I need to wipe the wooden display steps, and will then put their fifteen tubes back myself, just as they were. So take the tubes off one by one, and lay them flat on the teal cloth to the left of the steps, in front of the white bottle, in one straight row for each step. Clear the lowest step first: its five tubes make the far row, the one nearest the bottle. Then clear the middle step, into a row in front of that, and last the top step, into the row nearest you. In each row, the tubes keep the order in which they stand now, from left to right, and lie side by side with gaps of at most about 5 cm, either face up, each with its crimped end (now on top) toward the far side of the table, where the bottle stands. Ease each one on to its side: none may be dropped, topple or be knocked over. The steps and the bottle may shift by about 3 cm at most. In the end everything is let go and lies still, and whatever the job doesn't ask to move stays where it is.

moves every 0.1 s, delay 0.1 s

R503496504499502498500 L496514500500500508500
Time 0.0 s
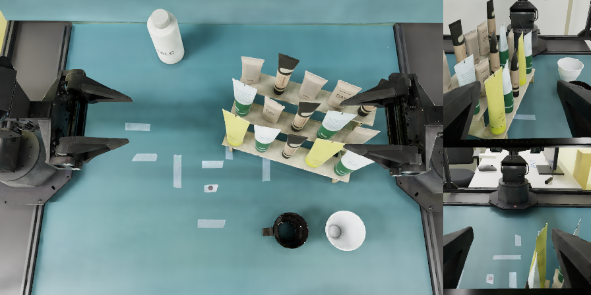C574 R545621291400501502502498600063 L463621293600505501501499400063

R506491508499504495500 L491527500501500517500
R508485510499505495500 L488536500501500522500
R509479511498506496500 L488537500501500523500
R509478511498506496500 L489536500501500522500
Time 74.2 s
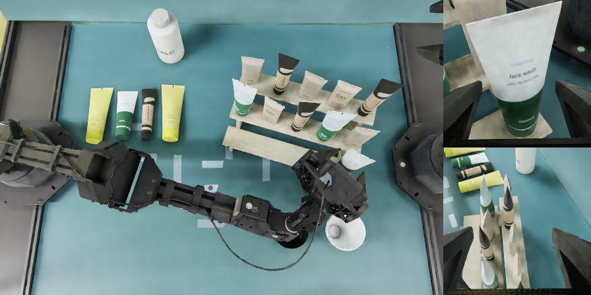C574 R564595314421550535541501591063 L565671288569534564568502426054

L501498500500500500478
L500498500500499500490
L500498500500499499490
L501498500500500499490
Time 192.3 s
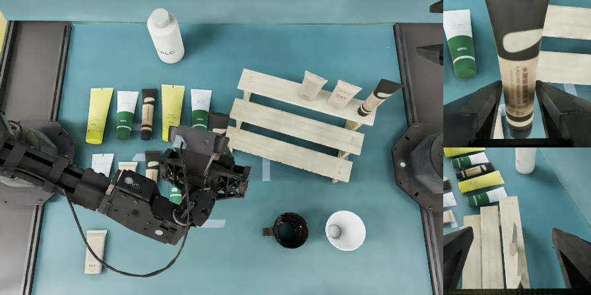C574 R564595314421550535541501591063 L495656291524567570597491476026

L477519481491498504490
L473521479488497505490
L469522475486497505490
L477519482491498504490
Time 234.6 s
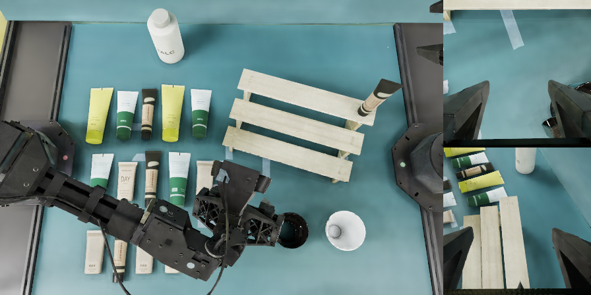C574 R564595314421550535541501591063 L513663270534577553592484463047

L537478525515505491500
L534479523514505492500
L535478523514505492500
L537478525515505491500
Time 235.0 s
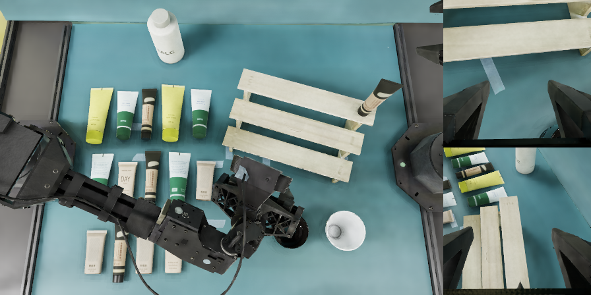C574 R564595314421550535541501591063 L523659277543565563588485455047

L533478523514505492500
L533478524514505492500
L536477525515505491500
L533477523514505491500
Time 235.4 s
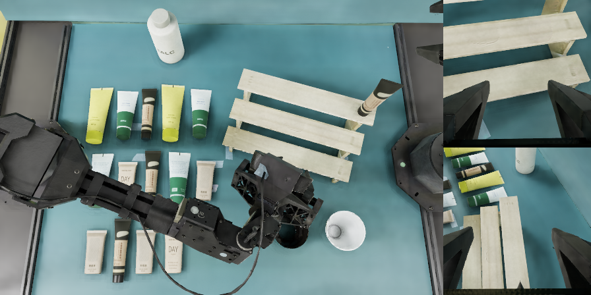C574 R564595314421550535541501591063 L535655284552549570584488446047

L533477525514505491500
L536475526516506491500
L532476523514505492500
L532477524514505492500
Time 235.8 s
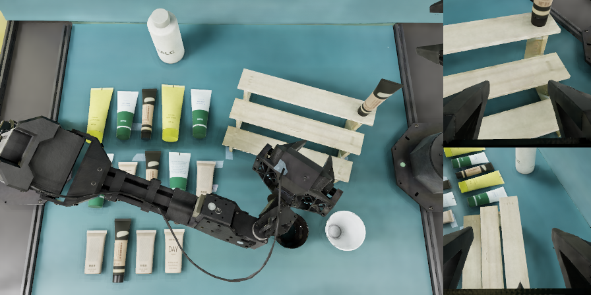C574 R564595314421550535541501591063 L544653291559535573579491440047

L533476525515505491500
L531476524514505491500
L527479522513504492500
L524480520512504492500
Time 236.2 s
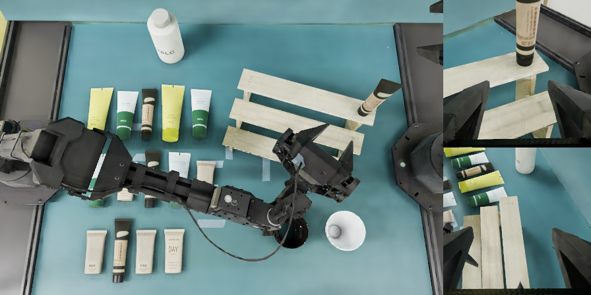C574 R564595314421550535541501591063 L554650297565519573575497434047

L520481516511504493500
L516481515509503493500
L513481513507502493500
L510483512504501494500
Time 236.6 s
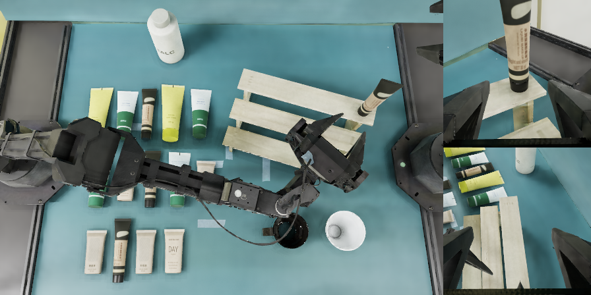C574 R564595314421550535541501591063 L560650301569508572572502430047

L509484511502500495500
L508484511501500496500
L507484511501500496500
L507485512501499497500
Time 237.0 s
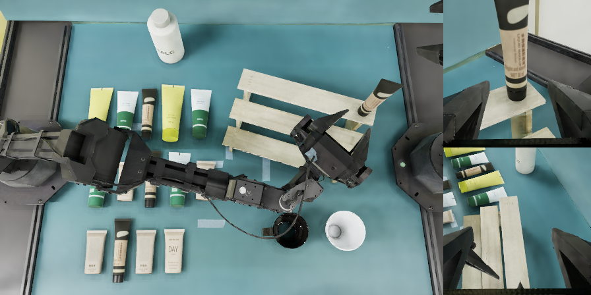C574 R564595314421550535541501591063 L563651303570505571571502430047

L506485510501499497500
L504484507500499497500
L502483506500500496500
L501482506500500496500
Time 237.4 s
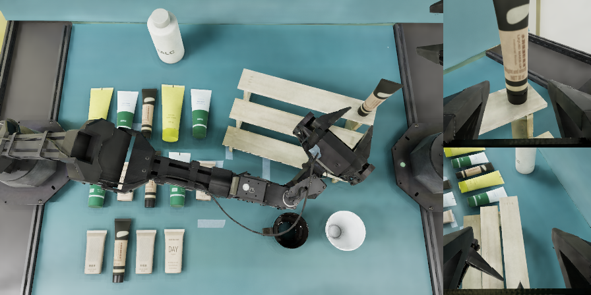C574 R564595314421550535541501591063 L564651305570505571571503430047

L501482505501500496500
L501482507501499497500
L500485506
L500486502
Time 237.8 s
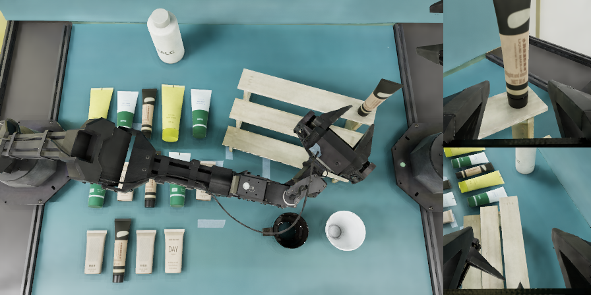C574 R564595314421550535541501591063 L565650306570504571571502430047

L500488500
L500488499
L500490499
L500494499
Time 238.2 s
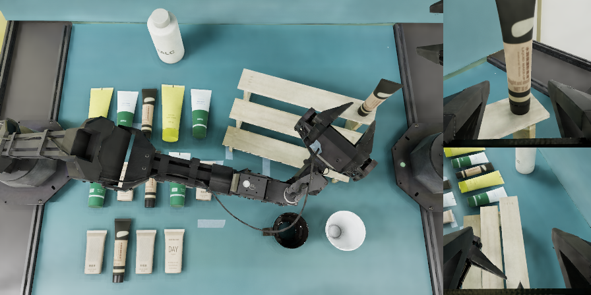C574 R564595314421550535541501591063 L565648306570504572572501430047

L500497499
hold
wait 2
L506504506500501500500
L510507512500502500500
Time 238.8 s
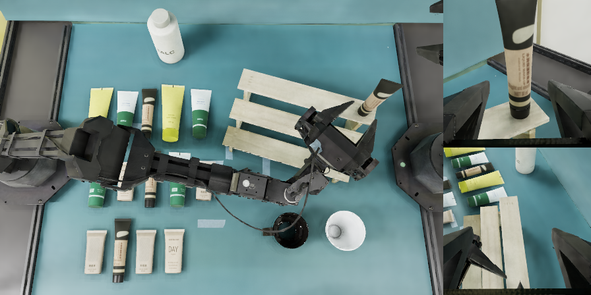C574 R564595314421550535541501591063 L565647306570503572572501430047

L512514517
L511523518
L510525516
L509523511
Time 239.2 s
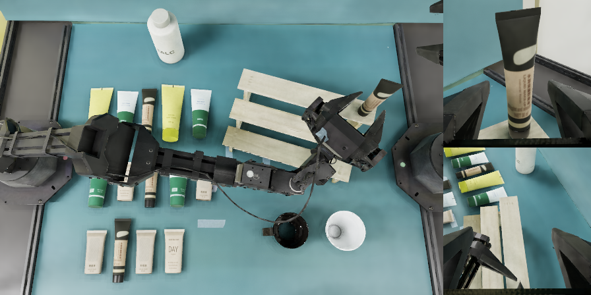C574 R564595314421550535541501591063 L569645311571501571571499429047

L507523507
L507521506
L507522507
L508522507
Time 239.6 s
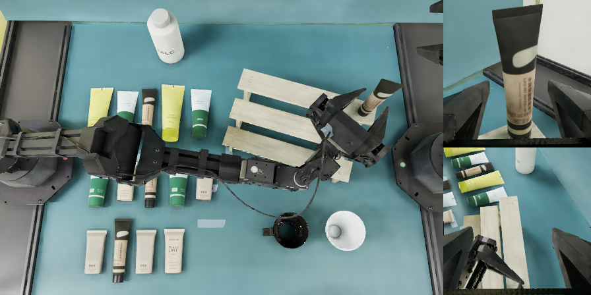C574 R564595314421550535541501591063 L571646312571501571571500429047

L507522508
L505521507
L503519505
L501518504
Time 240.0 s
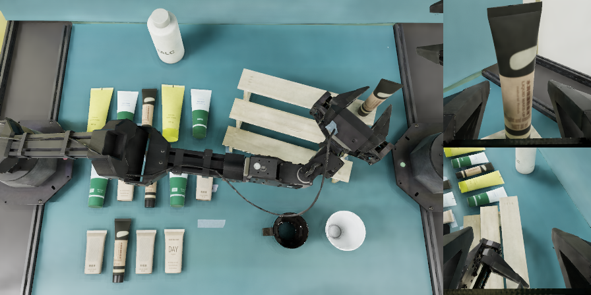C574 R564595314421550535541501591063 L572647313571501571571500429047

L501519502
L501518502
L501518504
L501515502
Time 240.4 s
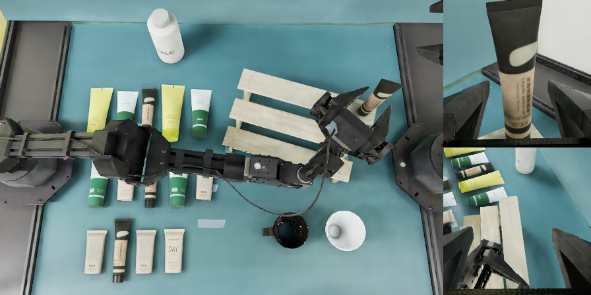C574 R564595314421550535541501591063 L573649314571502571571500429047

L500510502
L500504501
L500503501
L500503500
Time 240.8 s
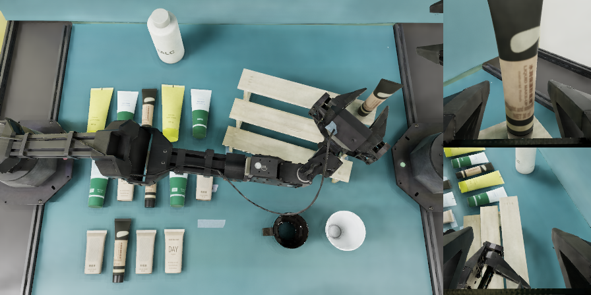C574 R564595314421550535541501591063 L573651314571503571571501429047

hold
hold
hold
hold
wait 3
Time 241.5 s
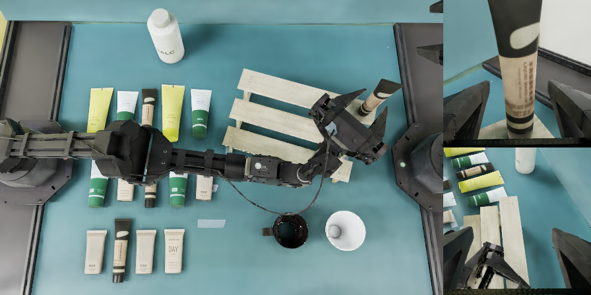C574 R564595314421550535541501591063 L573652314571503571571501429047

hold
hold
L500499500500501500465
L500499500500501500465
L500495500500500499478
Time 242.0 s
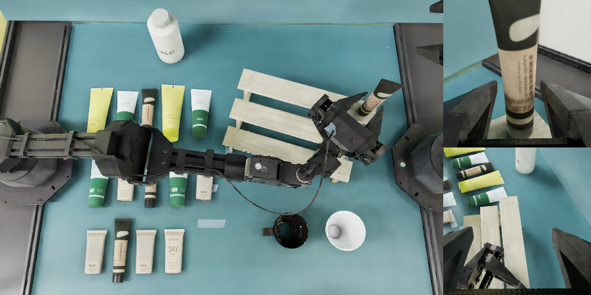C574 R564595314421550535541501591063 L573653314571504571570502429030

L500492500500500499489
L500492499499500498489
L500493499499500499489
L498481497
L496468495
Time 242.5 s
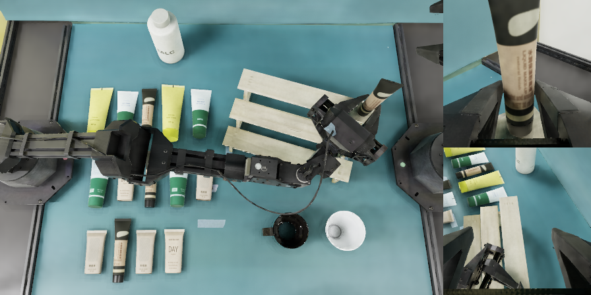C574 R564595314421550535541501591063 L573654314571504570570502429025

L496472495
L498484496
L499496495
L500500495
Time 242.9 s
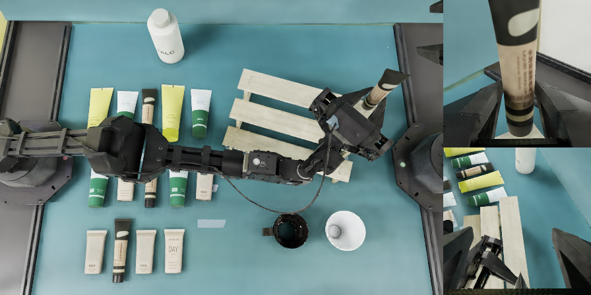C574 R564595314421550535541501591063 L572646315571504571571500429025

L500499495
L500499495
L500499496
L500499496
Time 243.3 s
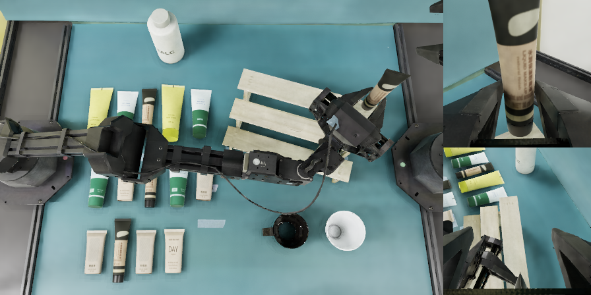C574 R564595314421550535541501591063 L572646314571504571571501429025

L500499497
hold
hold
L499499501
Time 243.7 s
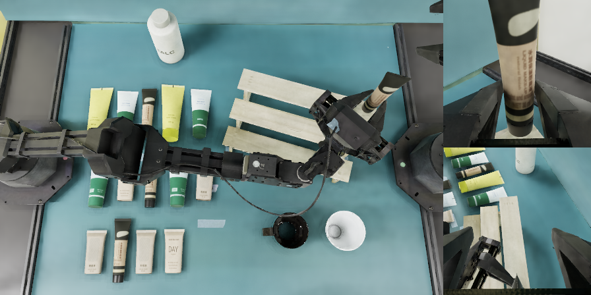C574 R564595314421550535541501591063 L572646313571504570570501429025

L499499501
L500500501
hold
hold
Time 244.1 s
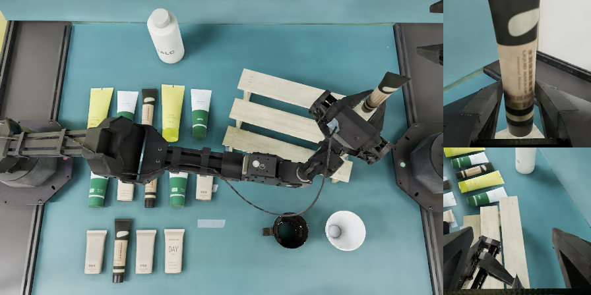C574 R564595314421550535541501591063 L572646313571504570571501429025

L489500491496499500490
L479502479492498502490
L480500479493498502490
L479504472490498503490
L475512472487497505490
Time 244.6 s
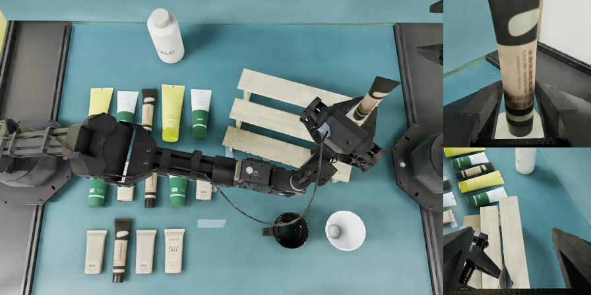C574 R564595314421550535541501591063 L566646308569510572572496431025

L475512476487496505490
L473513476486496505490
L471516474485496506490
L473515476487496506490
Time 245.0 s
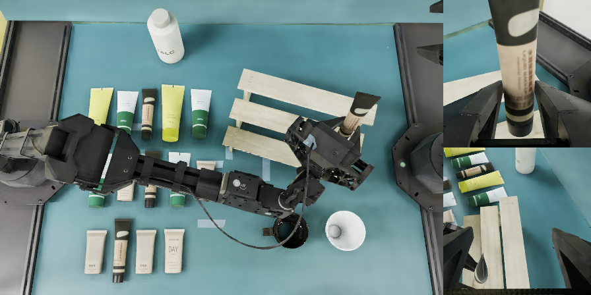C574 R564595314421550535541501591063 L557648300565525572576489436025

L472517476487496506490
L471519474486496506490
L473518476487496506490
L472518475486496506490
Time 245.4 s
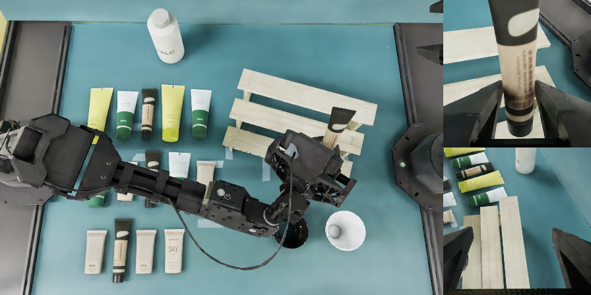C574 R564595314421550535541501591063 L548652291559541569580482442025

L470519474485496506490
L473519477487496506490
L472520475487496506490
L470522474486496507490
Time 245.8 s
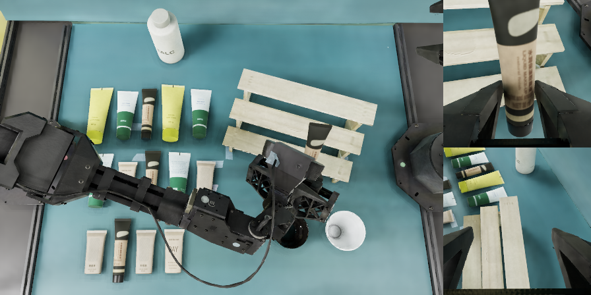C574 R564595314421550535541501591063 L538655283554555564583477450025

L473520476487496506490
L472521476487496506490
L470523475486496507490
L472522477487497507490
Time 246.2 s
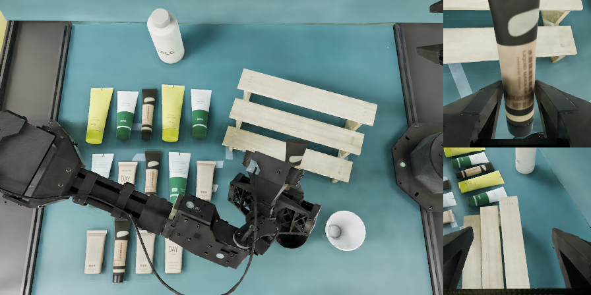C574 R564595314421550535541501591063 L529660275548568556587473459025

L472523475487497507490
L470524474486496507490
L472523476487496506490
L471524475487496507490
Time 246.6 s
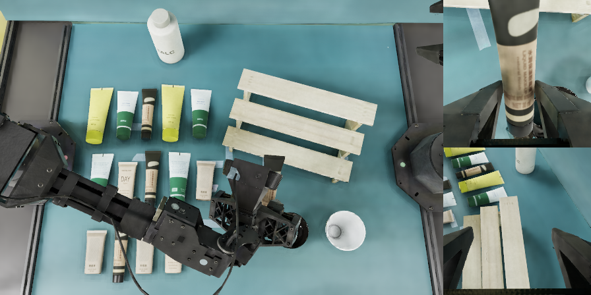C574 R564595314421550535541501591063 L520664267541579545590472468025

L470525474486496507490
L472525476487497507490
L472526476487497507490
L469527475486496507490
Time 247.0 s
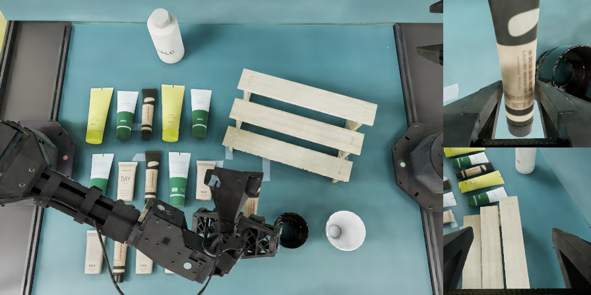C574 R564595314421550535541501591063 L511669259535588533593472477025

L471526477487496507490
L471527476487496507490
L469528475486496507490
L471527477487497507490
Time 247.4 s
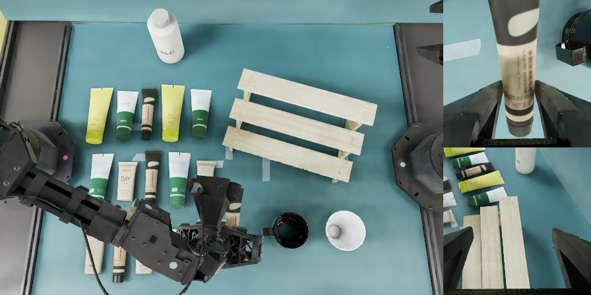C574 R564595314421550535541501591063 L502674251529594519595474486025

L471529477487497507490
L472531478487496507490
L474530480488496507490
L480524486492497506490
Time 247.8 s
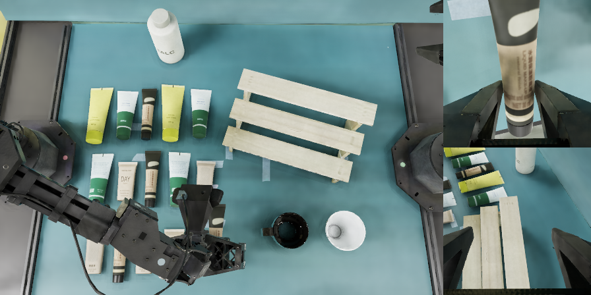C574 R564595314421550535541501591063 L493681242523597502597477495025

L485524491495498505490
L489526494496498504490
L489527495497499504490
L490526496498499504490
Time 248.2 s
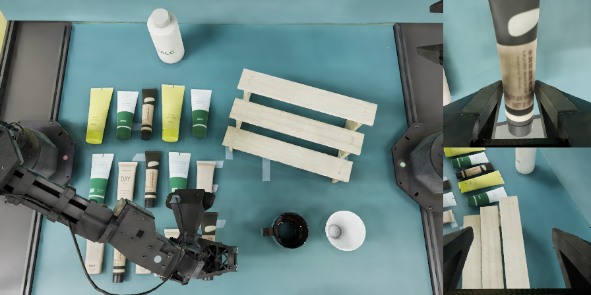C574 R564595314421550535541501591063 L490684239522598497598478498025

L489526497498499505490
L489527497499499505490
L489528498500499506490
L489528498500500506490
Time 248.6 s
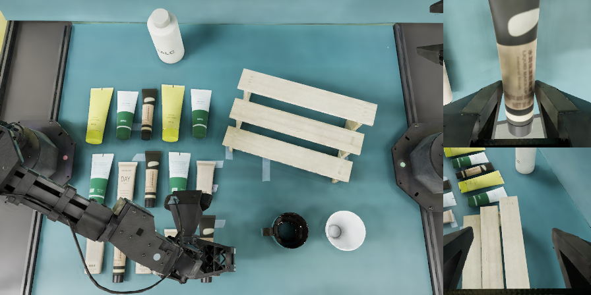C574 R564595314421550535541501591063 L489686238522597493598478500025

L489528499500500506490
L490525499500500505490
L491523500501500504490
L491521501501500505490
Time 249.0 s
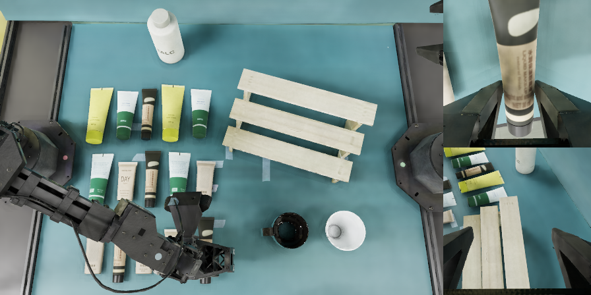C574 R564595314421550535541501591063 L489688237521597492598479500025

L491521501501500505490
L492520502501500505490
L492520502502500505490
L494515502501500504490
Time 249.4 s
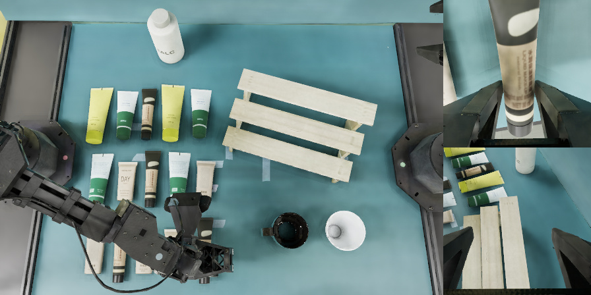C574 R564595314421550535541501591063 L488690237520598492598480500025

L496509501
L498505500
L500502501
hold
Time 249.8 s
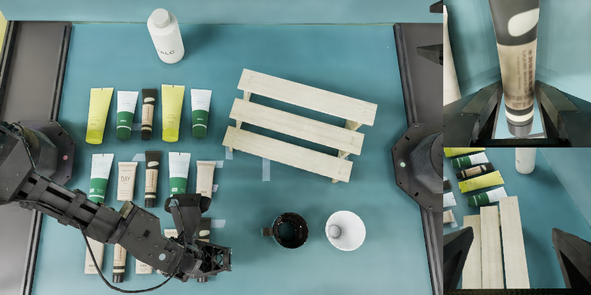C574 R564595314421550535541501591063 L487693238517598493599483500025

hold
hold
L500500500500500499521
L500500500500500499521
L500500500501500500514
